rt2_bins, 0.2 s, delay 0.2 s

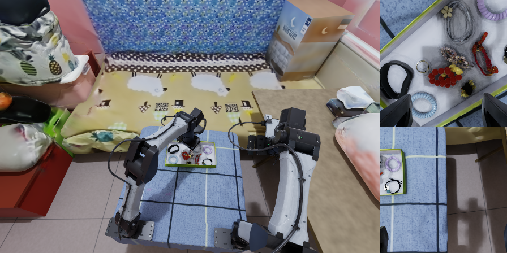R 273 -277 328, 49 -1 -87, 0 -100 1, 98. L 391 13 119, 16 -5 -99, -55 -84 -5, 61. Camera -93 -17 869, 63 3 -78, 8 -100 2

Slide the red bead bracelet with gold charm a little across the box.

0 128 128 128 128 128 128 0 128 131 118 136 134 67 115
